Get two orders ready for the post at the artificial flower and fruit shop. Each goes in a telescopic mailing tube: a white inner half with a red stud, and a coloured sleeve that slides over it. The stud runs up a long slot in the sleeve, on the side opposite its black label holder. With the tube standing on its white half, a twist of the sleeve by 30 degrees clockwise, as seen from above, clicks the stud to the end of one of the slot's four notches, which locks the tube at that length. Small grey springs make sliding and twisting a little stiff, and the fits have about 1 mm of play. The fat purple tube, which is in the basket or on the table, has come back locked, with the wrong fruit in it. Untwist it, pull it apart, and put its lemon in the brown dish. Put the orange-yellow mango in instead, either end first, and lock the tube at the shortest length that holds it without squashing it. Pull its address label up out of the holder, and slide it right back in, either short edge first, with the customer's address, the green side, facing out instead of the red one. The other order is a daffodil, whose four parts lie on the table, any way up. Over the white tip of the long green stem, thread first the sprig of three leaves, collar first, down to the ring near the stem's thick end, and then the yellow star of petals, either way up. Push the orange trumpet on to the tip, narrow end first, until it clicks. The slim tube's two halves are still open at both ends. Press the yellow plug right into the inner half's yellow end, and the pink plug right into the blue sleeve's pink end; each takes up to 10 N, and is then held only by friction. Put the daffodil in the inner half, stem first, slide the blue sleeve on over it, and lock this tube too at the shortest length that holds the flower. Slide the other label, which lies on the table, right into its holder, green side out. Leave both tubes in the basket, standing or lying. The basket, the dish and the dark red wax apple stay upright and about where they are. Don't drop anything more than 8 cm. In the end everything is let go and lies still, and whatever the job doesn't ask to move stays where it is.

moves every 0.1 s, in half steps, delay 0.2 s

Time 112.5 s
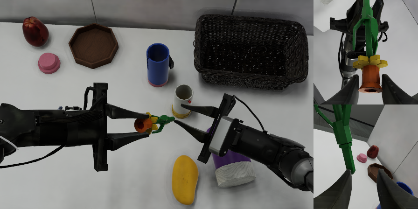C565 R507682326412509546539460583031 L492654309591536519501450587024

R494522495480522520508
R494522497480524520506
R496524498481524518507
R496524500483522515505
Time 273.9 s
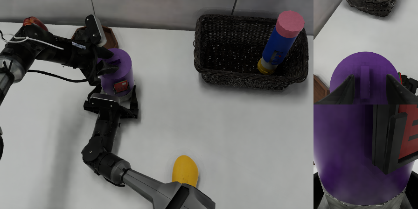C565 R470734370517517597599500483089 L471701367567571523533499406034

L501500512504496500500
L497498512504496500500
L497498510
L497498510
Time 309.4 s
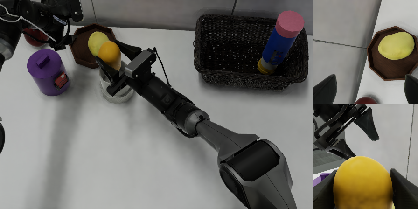C565 R466692371425490565565502576057 L444693393528580553521549415075

R502468500508500505490
R502468500508500505490
R500472498508498503490
R500478498506500503490
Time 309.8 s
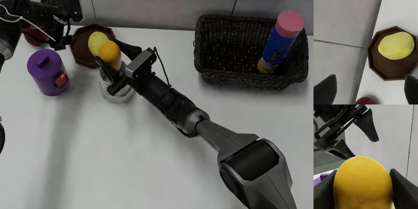C565 R466691371424489565565501576057 L444693393528580553521549415075

R502484500
R502490500
R500492500
R500496500
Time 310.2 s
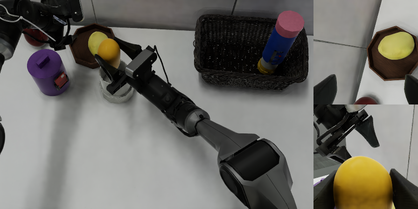C565 R466688371424486564565500576057 L444693393528580553521549415075

hold
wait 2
R500504500502500502490 L491506491498496494500
R500510502504500504490 L482512481493490487500
R502514502509500507490 L469520468488484477487
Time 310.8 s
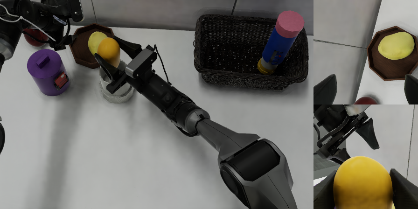C565 R466688371424485564565500576056 L444694393528580553521548415075

R502524504509500507490 L455518464486478471487
R502538504 L449514460487472467479
R502546506 L448510456489470467485
R502548506 L450506454489468467481
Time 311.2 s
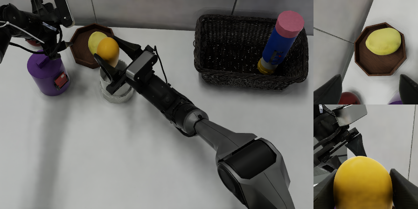C565 R466688371425479562564498577056 L438699386534581547537535414055

R502548504 L450504454491468469487
R502548504 L450502454491468469490
R502548504 L450502452491466469495
R502554506 L454502454494466470500
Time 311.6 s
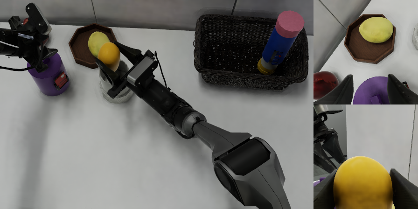C565 R466693371425477562564497577056 L429700377541578548558519420035

R502562506494502499490 L458502457494466472500
R502568506492502497490 L467504469496472480500
R504560506494502497490 L476504478499478484500
R504540506 L487510491499484488500
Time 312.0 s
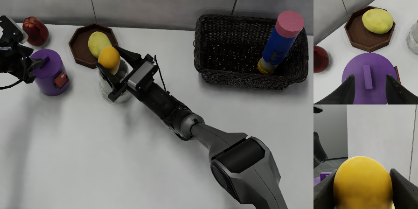C565 R466699371425477562564498577056 L422701370544574552573504432033

R504526506 L494514499501488492500
R504518506 L496510502502492496500
R504516506 L496508500
R504516506498502500525 L498506498
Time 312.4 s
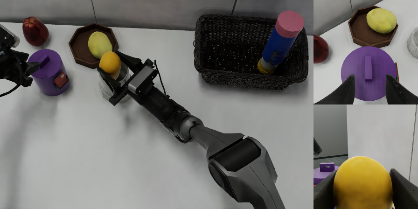C565 R465702371424478562564498577056 L421702369544571555578500438033

R506516505498502500525 L498508498
R504514504498502500515 L498508496
R502512502 L498508496
R500508498 L498506498
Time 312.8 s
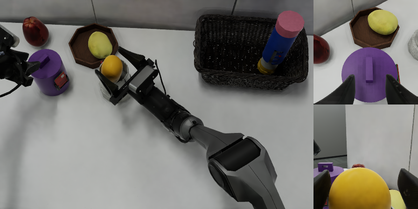C565 R466703372425478563564498576079 L421703369544571556579500438033

R498504498
hold
R515508487498500496500
R530514475495500492500
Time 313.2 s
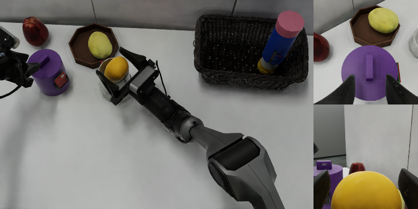C565 R466704372425479563565499576079 L421703369543571556579500439033

R545518462493500491500
R553512456493500491500
R541498464491500489507
R526490474491498487507
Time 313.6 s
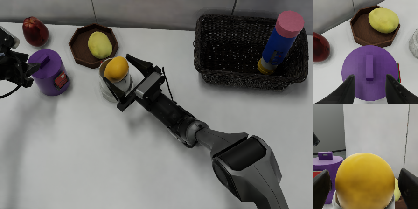C565 R473707367425485565566500575079 L421703369543571556579500439033

R511504483491496487511
R503528490487496485508
R503562492483498483510
R505582490482498481507
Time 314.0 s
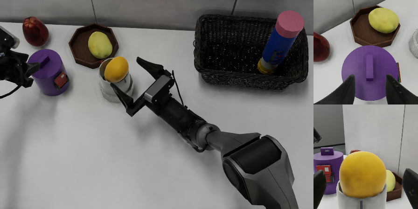C565 R476707364425491565565499576092 L421703369543571556579500439033

R507588489482498481500
R507586487483498483500
R507574487485498485500
R505562488489498487500
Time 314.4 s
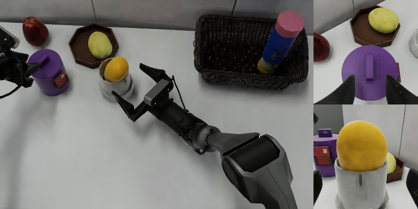C565 R478717364424501566566500576098 L421703369543571556579500439033

R503552490491498489500
R503546490491498491500
R503536490491496491500
R500532494493496491500
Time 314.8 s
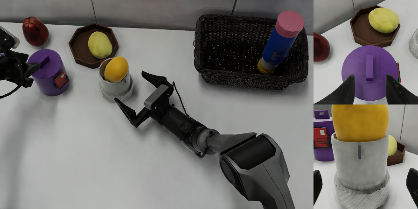C565 R478724363425506565566501575098 L421703369543571556579500439033

R498530496493498493500
R496532498493498493500
R494528500493498493500
R494520500496498494500
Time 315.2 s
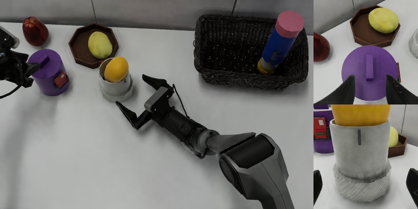C565 R478728363425510565565501576098 L421703369543571556579500439033

R494514499496498496500
R496510496
R496510496
R496508496
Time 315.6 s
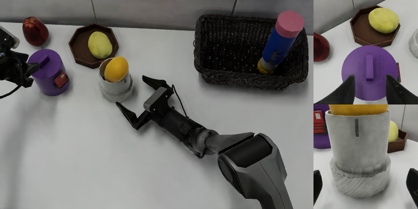C565 R478729363425511565565500576098 L421703369543571556579500439033

R496508496
R498506496
R498504498
hold
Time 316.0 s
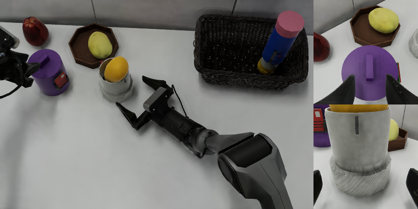C565 R478730363425513565565500576098 L421703369543571556579500439033

hold
hold
R487502509 L509514511
R475502516 L516524521
R477502512 L512522521
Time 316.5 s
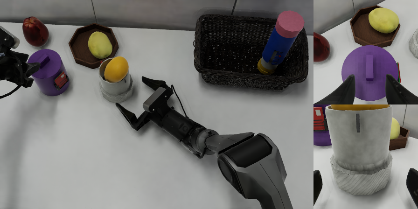C565 R478730364425513564565500576098 L421704369543571555579500439033

R473502510 L518516523
R473504512 L520512522
R473502512500502502500 L520510522
R481502508 L516506519
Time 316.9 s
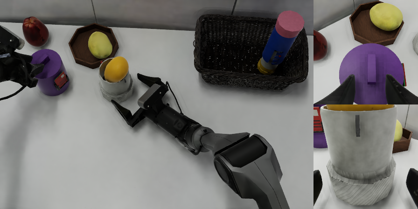C565 R474731366424513564565500576098 L422709372543572555580499440033

R485502507 L513502517
R487500511 L511502515
R487498513 L513504515
R489498509 L513502513
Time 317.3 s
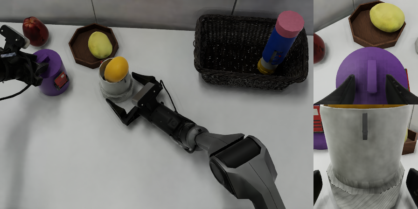C565 R471732368424513564564499577098 L423711374543572555580499440033

R489498507 L511498509
R487500507 L509492507
R491500507 L507492507
R494498504 L507492507
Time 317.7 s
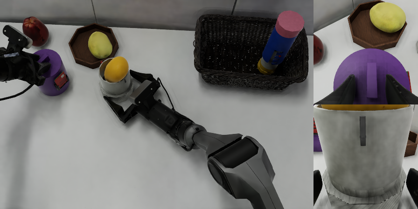C565 R469732369424513564565499576098 L424712374543572555580499440033

L507492507
L506494505
L504496502
L500498502
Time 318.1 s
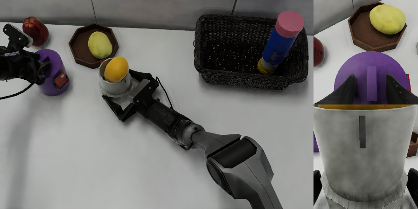C565 R469732370424513564565500576098 L425711375543571556579500439033

hold
R498498500500502500478 L500500500500500500468
R500500500500500500478 L500500498500500500468
R500500500500500500488 L500502498500500500483
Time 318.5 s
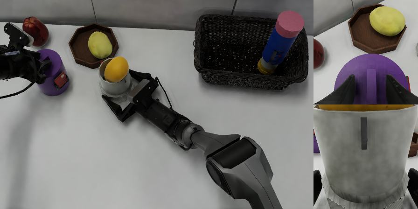C565 R468732370425513565565500576089 L425711375543571556579500439017

R500500500500500500489 L500500498500500500491
R500500500500500500489 L500500498500498500491
L500500498500498500491
hold
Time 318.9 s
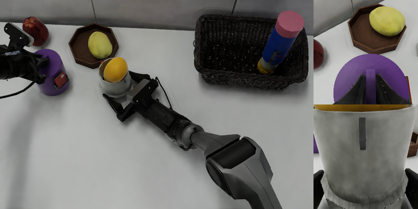C565 R468732370425513565565500576089 L425711375543571556579500439010

hold
hold
hold
L500480500
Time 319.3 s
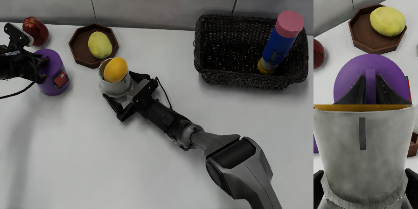C565 R468732370425513565565500576089 L425711376543571556580500439010

L500460500
L506432500
L514406505
L537386505506506498491
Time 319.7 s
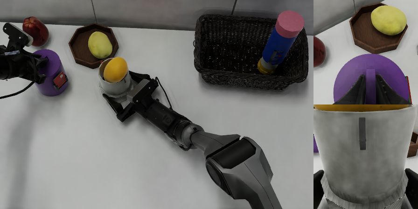C565 R468732370425513565565500576089 L424709375541572556580500441010

L555378506506510498491
L568380500506510498491
L576382496504508498491
L579388489504506498491
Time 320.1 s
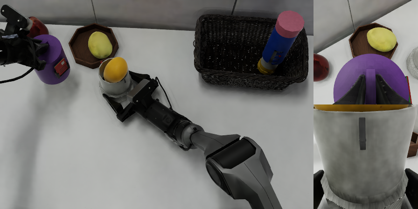C565 R468732370425513565565500576089 L432692377544570556578501438010

L581390487504506498491
L583396481
L587400479
L584416477500498502491
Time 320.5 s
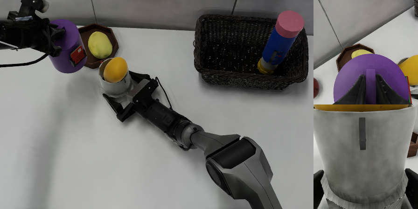C565 R468732370425513565565500576089 L446676375547569555575500434010

L575434480
L559448483
L535462489502496502491
L528472494502494502491
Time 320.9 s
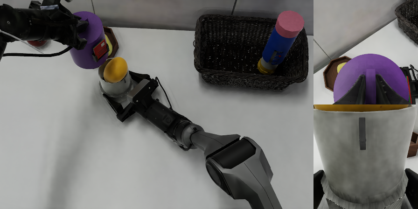C565 R468732370425513565565500576089 L460667371547570553575500434010

L528476496502494500491
L528478498504494500491
L524480498
L518480503504496500491
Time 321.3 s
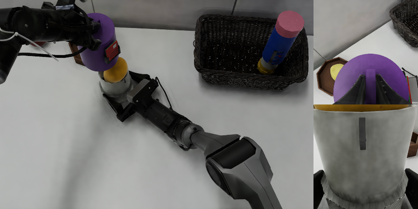C565 R468732370425513565565500576089 L466667369545572553576500435010

L511482507506496500491
L509486509506496500491
L507492511506496500491
L509496511506498500491
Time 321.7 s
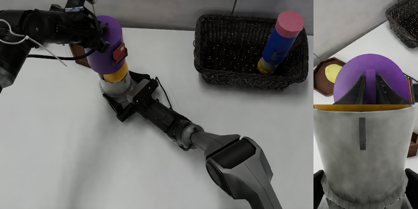C565 R468732370425513565565500576089 L469667368545573552577499436010

L505496512506498500491
L503496512506498500491
L499492510506496500491
L499488510506496500491
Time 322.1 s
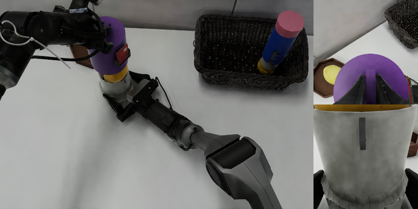C565 R468732370425513565565500576089 L470668369545572553577499436010

L499488510506498500491
L499486510506498500491
L499486508506498500491
L499488506
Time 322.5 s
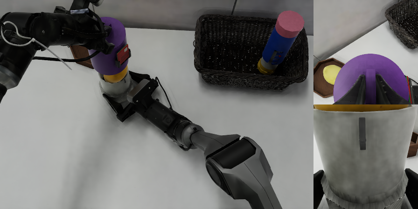C565 R468732370425513565565500576089 L470668369544572553577500436010

L498490504
L500492502
L500496502
hold
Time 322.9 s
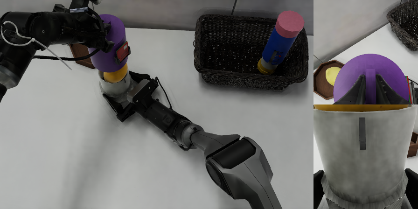C565 R468732370425513565565500576089 L470667370544571555577501437010

hold
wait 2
L502512496
L505526494498498498491
L505538492
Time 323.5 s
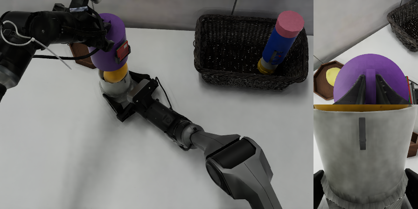C565 R468732370425513565565500576089 L470667370544571555577501437010

L503544492
L501542494
L502538496
L504534496
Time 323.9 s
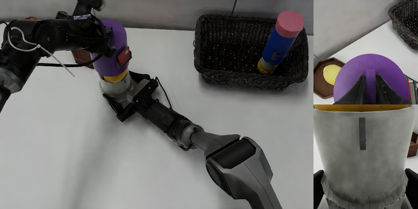C565 R468732370425513565565500576089 L470674370543572555579500438010

L502532496
L502526496
L500522498
L500520500
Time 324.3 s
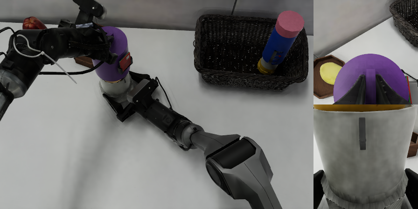C565 R468732370425513565565500576089 L470679369543571555578500438010

L498520502
L496524502
L494528502
L494526504
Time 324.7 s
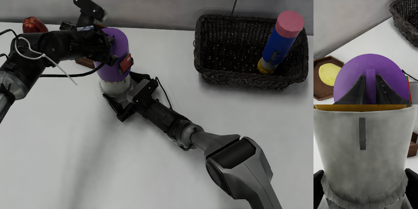C565 R468732370425513565565500576089 L471680370544570556578501437010

L494520502
L494516500
L494512499
L494512499
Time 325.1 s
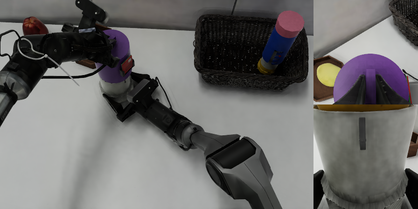C565 R468732370425513565565500576089 L471682370544570555578501437010

L494512499
L494512499
L496510498
L496508500
L498504500
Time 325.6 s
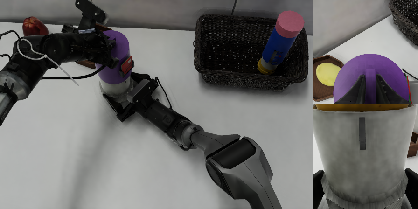C565 R468732370425513565565500576089 L471683370545571555578500437010

hold
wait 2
L502500498502500504491
L506500496504500506491
L505500494507500507491
